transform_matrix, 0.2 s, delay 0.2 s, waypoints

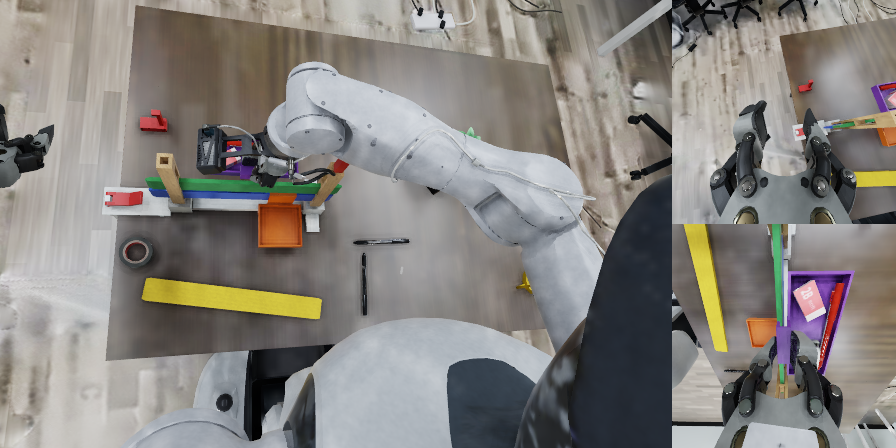R 411 162 189, 0 26 -97, 100 -1 0, 18. L 434 490 270, 82 -16 -56, -19 -98 0, 47. Camera 141 208 875, 24 -26 -94, -6 -96 26
right matrix: 0.009 1.000 0.000 0.411 0.965 -0.009 0.262 0.162 0.262 -0.003 -0.965 0.189; gripper: 0.018
left matrix: 0.548 -0.187 0.816 0.434 -0.102 -0.982 -0.156 0.490 0.830 0.002 -0.557 0.270; gripper: 0.047

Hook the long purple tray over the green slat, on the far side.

right matrix: 0.012 1.000 0.000 0.408 0.963 -0.012 0.268 0.164 0.267 -0.004 -0.964 0.182; gripper: 0.000
left matrix: 0.549 -0.185 0.815 0.434 -0.102 -0.983 -0.155 0.490 0.830 0.002 -0.558 0.270
